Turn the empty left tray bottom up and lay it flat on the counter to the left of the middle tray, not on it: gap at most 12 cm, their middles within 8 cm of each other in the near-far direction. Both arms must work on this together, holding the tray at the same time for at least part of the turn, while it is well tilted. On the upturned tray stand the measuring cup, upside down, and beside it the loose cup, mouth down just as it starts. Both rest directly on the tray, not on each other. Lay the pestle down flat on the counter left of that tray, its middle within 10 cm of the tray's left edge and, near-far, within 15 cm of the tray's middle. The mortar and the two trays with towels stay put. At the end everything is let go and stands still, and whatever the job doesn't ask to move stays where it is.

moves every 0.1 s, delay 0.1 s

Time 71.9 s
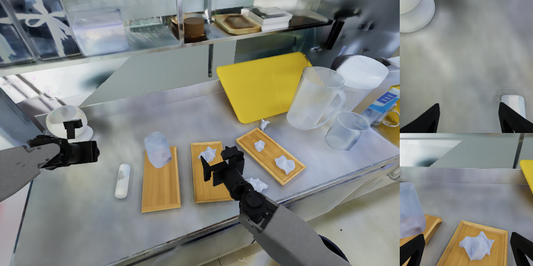C547 R512634349461512591592500540089e609648224 L403640352493581558599499513059e359570227 E496547

R531502498501506500500
R538501499501507500500
R529502500501505499500
R527501499501505500500
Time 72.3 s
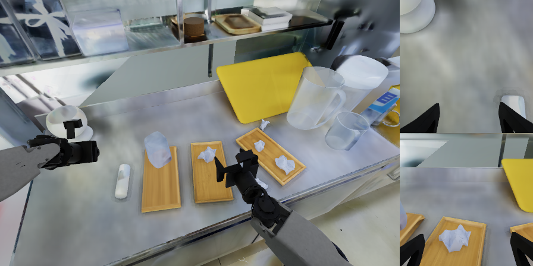C547 R524636349468511594595499533089e613647217 L403640352493581558599499513059e359570227 E496547

R532501499501506500500
R540502500501508500500
R529503500500505500500e507495485
R527502499501505500500e505496485
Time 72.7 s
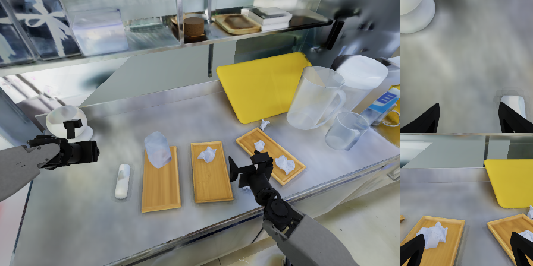C547 R536636349476509597597499524089e617645212 L403640352493581558599499513059e359570227 E496547

R531501499501506500500
R537502498501507500500
R528501499501505500500
R527501499501505500500
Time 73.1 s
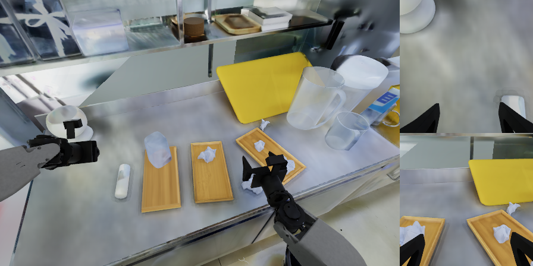C547 R548637349483507598599499517089e620644207 L403640352493581558599499513059e359570227 E496547

R532501500501506500500
R541502500501508500500
R528502499500506500500e503496487
R526502499500505500500e501497487
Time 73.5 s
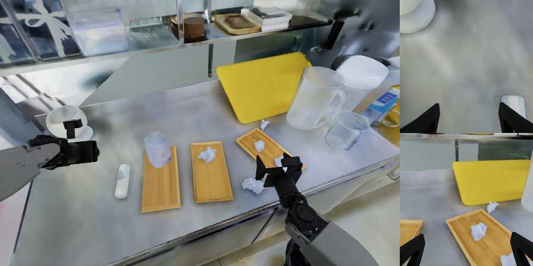C547 R560637349491505599600499509089e623642203 L403640352493581558599499513059e359570227 E496547

R531502499501506500500
R539503499501507500500
R527502499501505500500
R528503500500506500500
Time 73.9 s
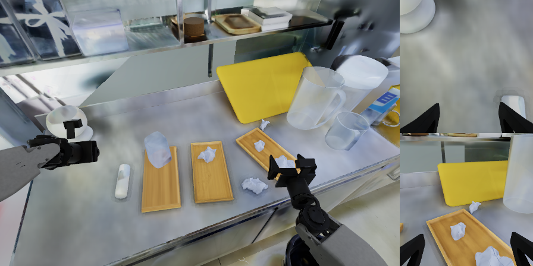C547 R572638348499504600600499501089e624640198 L403640352493581558599499513059e359570227 E496547

R532502500501506500500
R541502500501508500500
R528503499500505500500e500497491
R527503499500505500500e498498491
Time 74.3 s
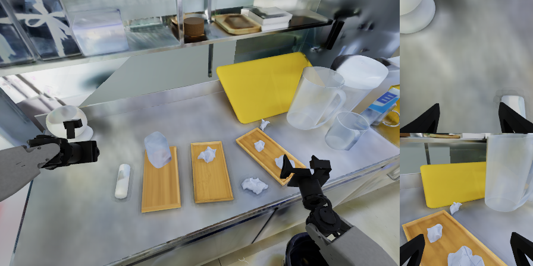C547 R584639348507502600600500493089e626639195 L403640352493581558599499513059e359570227 E496547

R533503500501507500500
R539504500501508500500
R527503500500505500500
R527503500500504500500
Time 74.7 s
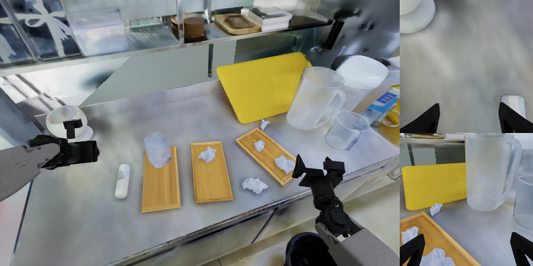C547 R596640348515501599599500485089e626638193 L403640352493581558599499513059e359570227 E496547

R532502500501505500500
R541504501501506500500
R527503500501504500500
R526505501e501497496
